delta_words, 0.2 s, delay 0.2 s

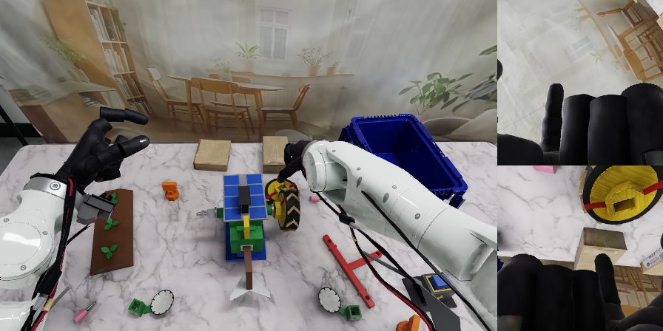R 109 609 541, -51 86 0, -34 -20 -92, 57, tips -33 -119 203, -20 -190 200, -30 -137 94, -13 -136 82, 2 -128 80. L -178 350 391, 95 -9 29, -27 17 95, 55, tips -49 132 191, -36 193 188, -29 139 86, -18 136 76, 1 130 70. Camera 715, 0 73 68, 100 0 0

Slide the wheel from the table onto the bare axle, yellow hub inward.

R right 1 down 22 near 2 tipaway 4 ccw 5 tipright 1 open 3t500500500i500500500 L right 0 open 3t500500500i500500500
